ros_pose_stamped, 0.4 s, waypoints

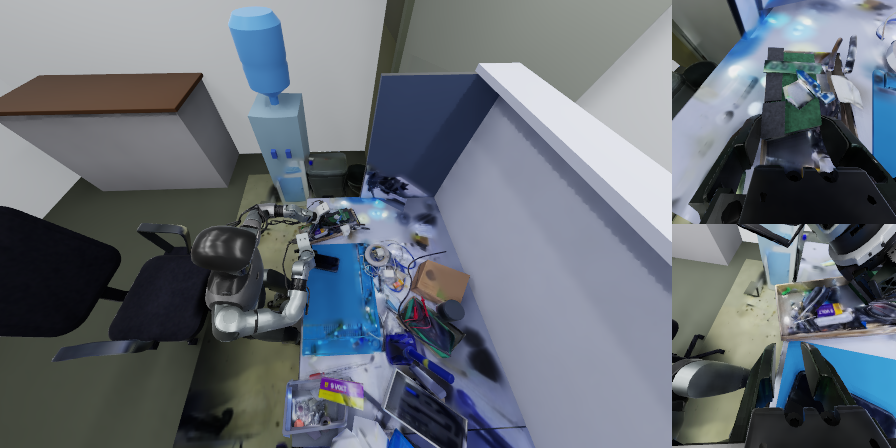R 172 204 66, -19 74 -65, 97 24 -2, 27. L 293 366 48, 75 27 -60, 34 -94 0, 61. Camera 312 -196 892, 1 53 -85, 100 -1 0
right_pose: {position: {x: 0.1725, y: 0.2042, z: 0.0660}, orientation: {x: -0.565, y: -0.711, z: -0.251, w: 0.336}}
right_gripper: {position: 0.0267}
left_pose: {position: {x: 0.2929, y: 0.3656, z: 0.0481}, orientation: {x: -0.881, y: -0.154, z: -0.441, w: 0.076}}
left_gripper: {position: 0.0611}

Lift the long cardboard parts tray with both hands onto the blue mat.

right_pose: {position: {x: 0.1578, y: 0.2347, z: 0.0561}, orientation: {x: -0.544, y: -0.724, z: -0.248, w: 0.343}}
right_gripper: {position: 0.0265}
left_pose: {position: {x: 0.2928, y: 0.3610, z: 0.0482}, orientation: {x: -0.883, y: -0.146, z: -0.440, w: 0.070}}
left_gripper: {position: 0.0203}
